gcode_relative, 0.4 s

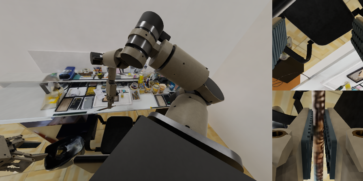R 443 -275 221, -5 27 -96, -90 41 16, 7. L 404 62 325, 6 -33 -94, 100 -1 6, 48. Base. Head -54 43. Camera 98 -44 713, 40 -65 -65, -81 -58 9

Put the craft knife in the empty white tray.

T1 G91 G1 X-38.8 Y95.8 Z17.4 A2.7 B0.7 C21.5 S1.0
T2 G91 G1 X-12.1 Y-75.4 Z-17.8 A-7.2 B10.7 C5.4 S42.7
